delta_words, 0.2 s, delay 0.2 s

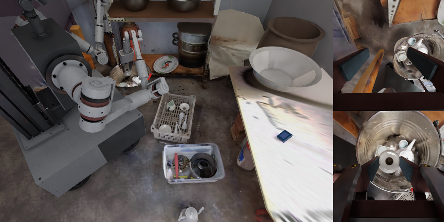R -284 800 1048, -19 94 29, 85 1 53, 44. L -448 722 1246, -4 100 -1, 99 4 -12, 78. Camera 1166, 0 77 64, 100 0 0

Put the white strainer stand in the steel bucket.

R left 62 down 130 away 34 cw 1 tipright 1 close 44 L right 0
